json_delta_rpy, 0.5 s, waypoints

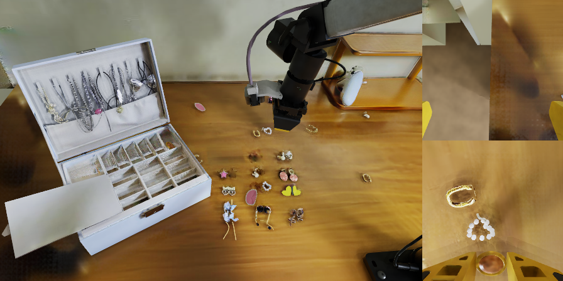R 345 -237 25, 2 13 -99, 98 -19 0, 23. L 270 445 304, 46 -1 -89, 0 -100 1, 94. Camera -119 -15 453, 69 -10 -71, -9 -99 4

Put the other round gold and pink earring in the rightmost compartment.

{"right": {"position": {"x": -29.4, "y": 142.7, "z": 77.2}, "rotation": {"roll": 39.7, "pitch": -7.8, "yaw": -1.1}, "grip": 0.00}, "left": {"position": {"x": 0.1, "y": 0.0, "z": 0.2}, "rotation": {"roll": 0.0, "pitch": -0.1, "yaw": 0.0}}}
